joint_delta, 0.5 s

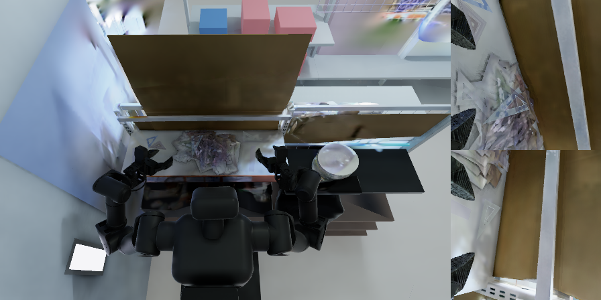R joints -6 -31 -28 -145 -98 81 -48, 453 -248 121, 88 20 -44, 21 -98 -2, 72. L joints -3 36 36 -145 69 89 -4, 435 260 95, 75 -41 -51, -46 -89 4, 80. Camera -134 -42 1161, 48 0 -88, 0 -100 0

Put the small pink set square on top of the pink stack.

R248393909635273277114486 L260613225707708496690488
